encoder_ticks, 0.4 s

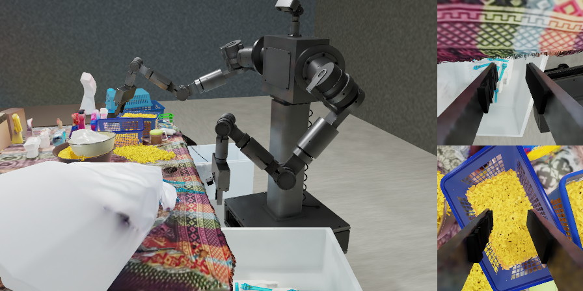R joints 157 -60 -80 -56 -13 101 16, 733 -625 215, 33 -24 -91, -59 -81 0, 37. L joints 53 81 -76 -94 -14 128 -21, 474 406 94, 4 -6 -100, -19 -98 5, 31. Camera 935 1679 815, -32 -88 -34, -94 34 0
3830,1369,1134,1412,1898,3196,2228,37,2648,2966,1180,981,1885,3502,1813,31

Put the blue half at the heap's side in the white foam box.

3830,1369,1134,1412,1898,3197,2228,37,2590,3125,1405,1239,1898,3254,1843,31
